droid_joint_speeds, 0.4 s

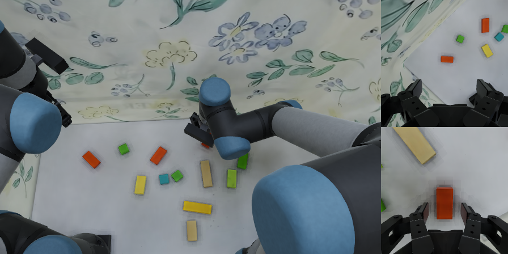R joints -165 -79 133 -144 -90 228, 360 -76 39, 0 0 -100, 55 83 0, 50. L joints -204 -116 116 -89 -91 17, 329 308 319, -3 -1 -100, -65 -76 3, 85. Camera 9 -10 931, 40 0 -92, -5 -100 -2

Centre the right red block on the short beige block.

[0.00, 0.09, 0.02, -0.11, 0.00, 0.00, 0.41, 0.00, 0.00, 0.00, 0.00, 0.00, 0.00, 0.00]
